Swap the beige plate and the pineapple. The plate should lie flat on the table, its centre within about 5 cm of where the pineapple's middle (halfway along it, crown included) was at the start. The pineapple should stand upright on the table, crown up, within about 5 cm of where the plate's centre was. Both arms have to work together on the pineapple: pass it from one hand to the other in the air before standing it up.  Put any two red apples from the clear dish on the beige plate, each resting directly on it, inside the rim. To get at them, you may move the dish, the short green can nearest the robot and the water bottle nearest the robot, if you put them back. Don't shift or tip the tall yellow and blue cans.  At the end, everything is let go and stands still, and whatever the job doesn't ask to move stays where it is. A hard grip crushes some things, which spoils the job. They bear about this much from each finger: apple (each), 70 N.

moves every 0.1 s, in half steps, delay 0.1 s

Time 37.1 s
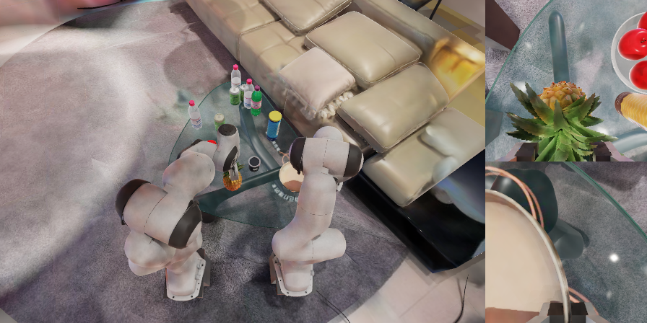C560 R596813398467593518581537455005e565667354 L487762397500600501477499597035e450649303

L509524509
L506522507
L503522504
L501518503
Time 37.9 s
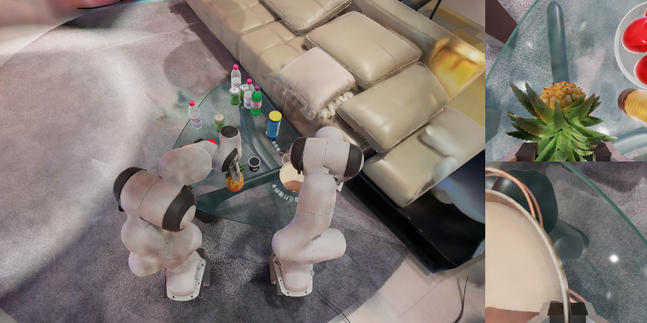C560 R596813398467593518582537456005e566667354 L489768399501600500477500597035e446650312

L498514499
L497512496
L497512496
L495512496
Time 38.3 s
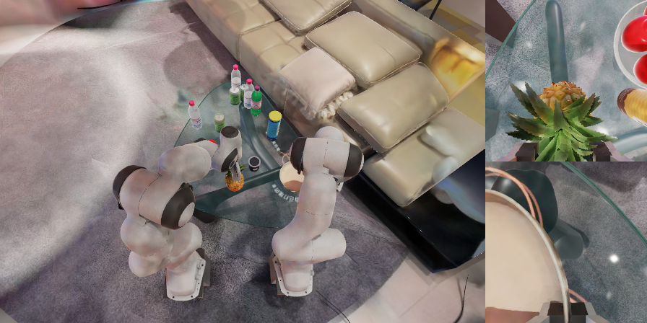C560 R596813398467593518582537456005e566667354 L489769399500600501477500597035e445650313

L495512496
L495512496
L495512496
L495512496
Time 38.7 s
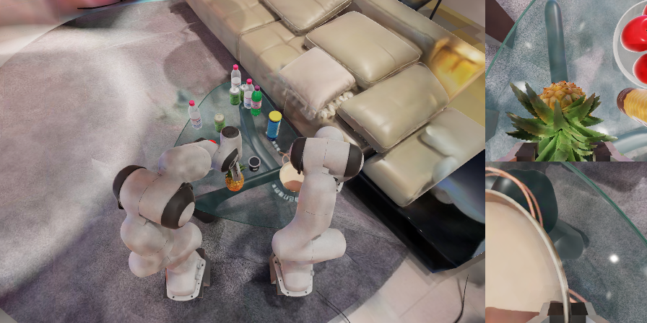C560 R596813398467593518582537456005e566667354 L490769399500600501477499597035e445650313

R498500499500500500522 L495512496498502499540
R498500499500500500522 L496512494498502499540
R498500499500500500519 L496510494497500501533
L495506496499500502512
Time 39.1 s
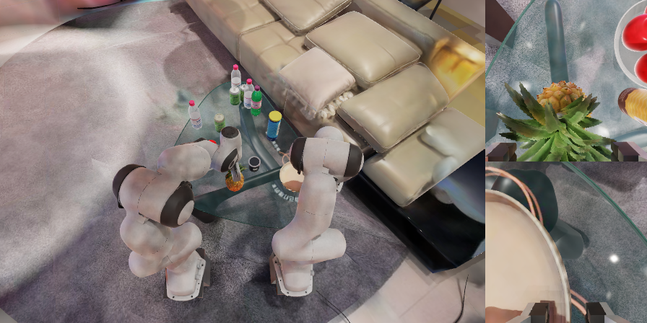C560 R596813398467593518582537456026e566667354 L489770399501600500477500597072e444650314

hold
L499496497
L499494497
L498494499
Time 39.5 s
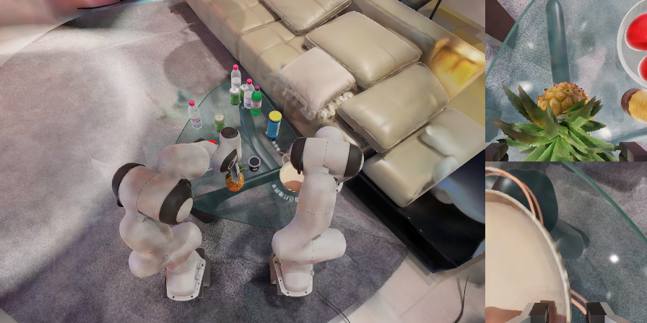C560 R596813398467593518582537456026e566667354 L489771399501600499477501597078e444650315

L496494500
L496494500
L496496500
L496496498
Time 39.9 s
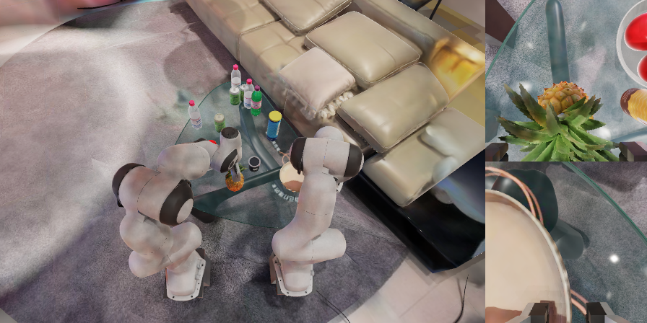C560 R596813398467593518582537456026e566667354 L489770399500600500477500597078e444650315

hold
hold
hold
hold
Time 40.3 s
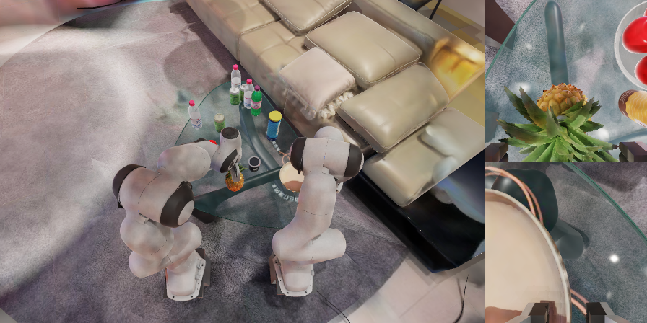C560 R596813398467593518582537456026e566667354 L489770399499600500477499597078e445650314

hold
R505476498 L503474499
R511454494 L503448499
R519428487499500497500 L499420502
R525406481495502496500 L496400505500506500500
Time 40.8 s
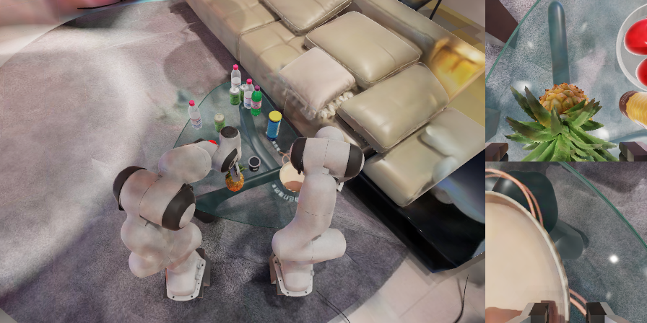C560 R597812398468593518582537456026e566666352 L489768398500600499475501597078e446650311

R530384470493504490500 L480388515502512501500
R532368460491504487500 L466384521502516501500
R534358450489504482500 L438386537500520500500
R533354445490504480500 L417390550499524497500
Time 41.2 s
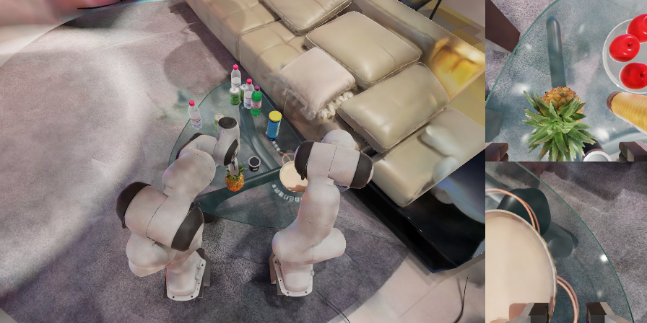C560 R605798395474596514585530456026e567658339 L486753400498600501478499598078e452649300

R525366447491506482500 L414440552498526495500
R516382452494506484500 L421488551496526494500
R511394457497506488500 L427528548495524496500
R504426464497506492500 L451536539495520496500
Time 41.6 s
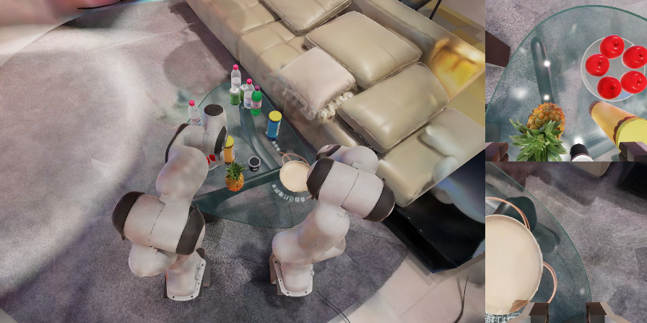C560 R612780389485599508588517455026e571650317 L473744407498600502487497599078e452649297

R509430462494506493500 L460554539495518496500
R516430461493506492500 L462568539498518495500
R521422459490506489500 L458580542498520495500
R519432465492506489500 L465570537498516495500
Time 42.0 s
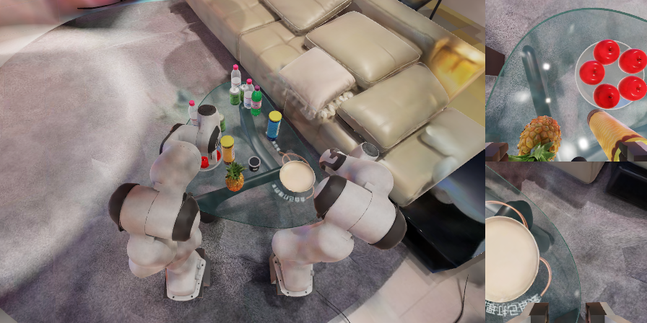C560 R614770385490599507588512455026e572648302 L466750411497600502493498600078e448649304

R520434467492506489500 L463576538498516495500
R522438468492506489500 L462578539498516495500
R523438469490506489500 L457586544500518496500
R522448473490506489500 L467574538499514493500
